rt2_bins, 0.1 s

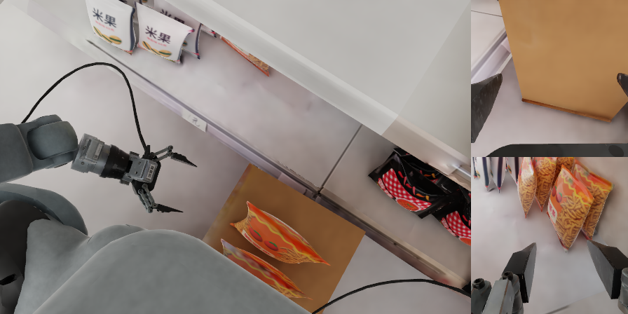R 538 -59 183, 29 83 -48, 95 -32 2, 49. L 183 184 105, 27 -86 -43, -96 -30 0, 101. Camera 112 21 1080, 18 12 -98, 54 -84 0

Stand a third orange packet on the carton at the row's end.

0 141 142 123 128 128 124 130 128 128 128 128 128 128 0
